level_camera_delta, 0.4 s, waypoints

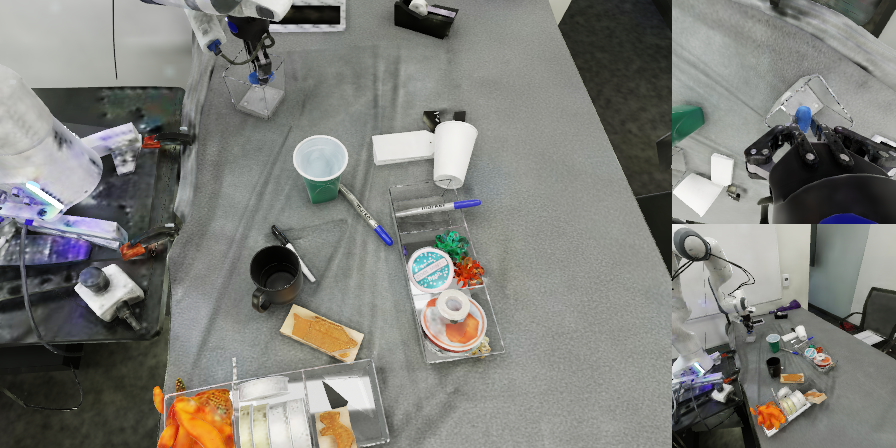R -153 670 700, 3 100 0, -39 1 92, 27. Camera 752, 1 89 46, 100 -1 0

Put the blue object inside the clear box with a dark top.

R488525500500502503513
